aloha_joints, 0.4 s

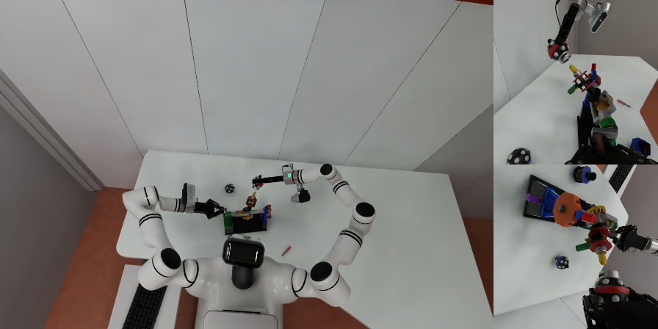R joints 62 71 36 56 -32 54 155, 444 -34 263, 13 79 -60, -45 59 68, 51. L joints -64 -78 44 -58 -67 -73 -201, 338 128 154, 16 -86 -49, -98 -19 0, 12. Camera -161 6 1423, 51 2 -86, 8 -100 3
[-1.113, -1.357, 0.772, -1.021, -1.163, -1.281, -3.504, 0.20, 1.088, 1.247, 0.625, 0.972, -0.552, 0.950, 2.705, 0.82]

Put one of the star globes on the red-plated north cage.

[-1.113, -1.357, 0.772, -1.020, -1.163, -1.281, -3.504, 0.00, 1.057, 1.234, 0.617, 1.046, -0.571, 0.887, 2.701, 0.14]
